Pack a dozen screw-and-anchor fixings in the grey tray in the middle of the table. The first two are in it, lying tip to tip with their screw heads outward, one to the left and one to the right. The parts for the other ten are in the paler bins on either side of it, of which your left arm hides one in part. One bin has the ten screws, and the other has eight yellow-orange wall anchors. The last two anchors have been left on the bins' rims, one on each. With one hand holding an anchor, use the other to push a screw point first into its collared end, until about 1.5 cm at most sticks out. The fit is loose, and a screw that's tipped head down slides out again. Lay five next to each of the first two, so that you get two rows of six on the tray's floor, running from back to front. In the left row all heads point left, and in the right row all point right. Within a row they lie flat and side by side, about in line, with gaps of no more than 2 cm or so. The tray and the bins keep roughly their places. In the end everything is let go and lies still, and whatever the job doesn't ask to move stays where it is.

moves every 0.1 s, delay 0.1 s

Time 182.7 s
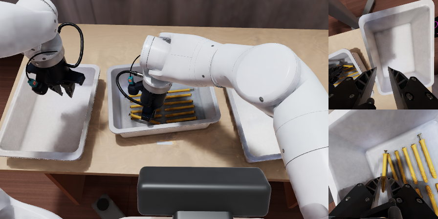C559 R487703363483598486524517596007e545601324 L434671365501600500404501527026e416563302

R500498501
R500498501
R500498501
hold
hold
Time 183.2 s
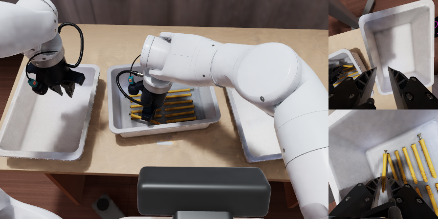C559 R487703363483598486524517596007e544601324 L434671365501600500404501527026e416563302

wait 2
R501500501502490497494
R502500502504480494494
R500502503504475492494
R499505503504474492494
R498508501503481494494
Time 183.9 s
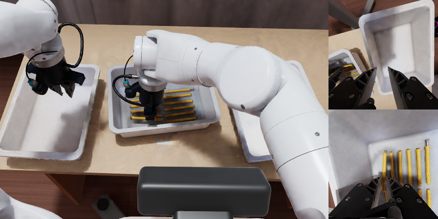C559 R488703364495599488498512599007e537601322 L434671365501600500404501527026e416563302

R498509498500488496494
R499509499500494498494
R499510498
R500508497e502511499
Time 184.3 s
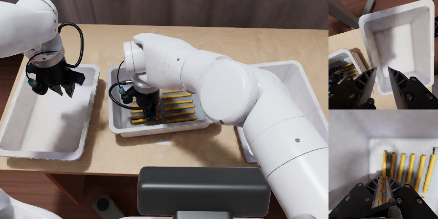C559 R488706365502599489484511598007e531605320 L434671365501600500404501527026e416563302

R500506499e503511500
R498504497498501501514
R500503498499501500507
R500502499
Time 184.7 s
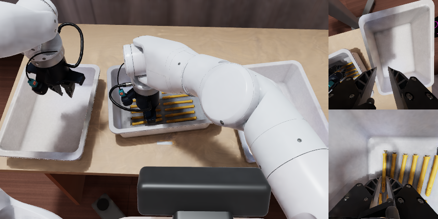C559 R488707365502599489483511598013e532607320 L434671365501600500404501527026e416563302

R500502499
R500502498
R500502498
R500501499
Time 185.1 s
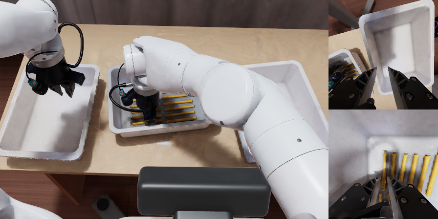C559 R488707364502599489484512598014e532607320 L434671365501600500404501527026e416563302

hold
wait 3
R500489500
R501478500
R519470504502500501500
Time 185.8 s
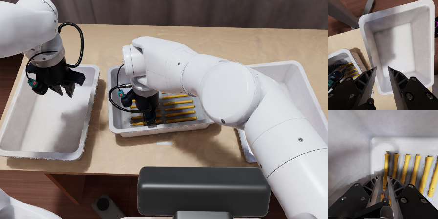C559 R488706363502599488483512598014e534605320 L434671365501600500404501527026e416563302

R537470507
R555469508502501500504
R561469509503501501500
R564469508503501501506e562465498
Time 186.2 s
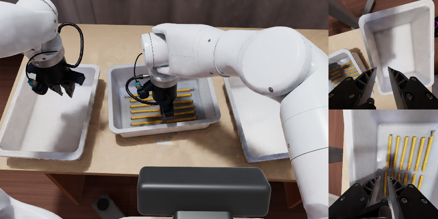C559 R503695364502600490482510598016e548590323 L434671365501600500404501527026e416563302

R565470508504501501500e560469493
R563471506503502502505
R564470507503501501500
R564470507504501501505
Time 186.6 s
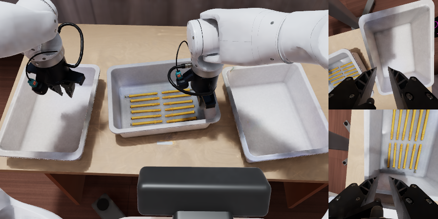C559 R528685365501600494482506598022e570578320 L434671365501600500404501527026e416563302

R564471506504502501500
R558473506503502501500
R551476505
R537481504502501501500
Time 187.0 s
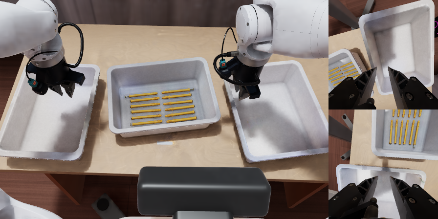C559 R552674367500600498482502598026e586570312 L434671365501600500404501527026e416563302

R528486503
R514492501
R505497501e507502497
Re505503498
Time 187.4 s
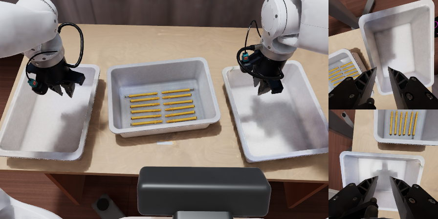C559 R562670368500600500483500599026e591567308 L434671365501600500404501527026e416563302

hold
hold
hold
hold
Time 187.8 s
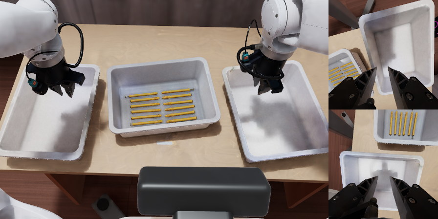C559 R562670368500600500483500599026e592568307 L434671365501600500404501527026e416563302

hold
hold
hold
hold
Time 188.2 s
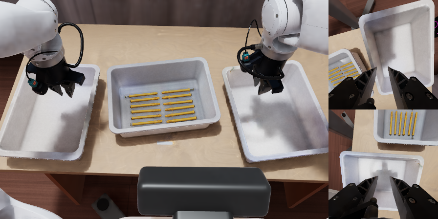C559 R562670368500600500483500599026e592568307 L434671365501600500404501527026e416563302

hold
hold
hold
hold
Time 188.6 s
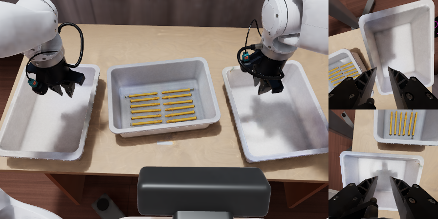C559 R562670368500600500483500599026e592568307 L434671365501600500404501527026e416563302

hold
hold
hold
hold
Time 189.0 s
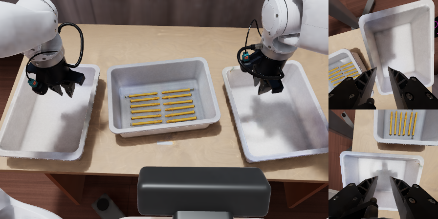C559 R562670368500600500483500599026e592568307 L434671365501600500404501527026e416563302

done
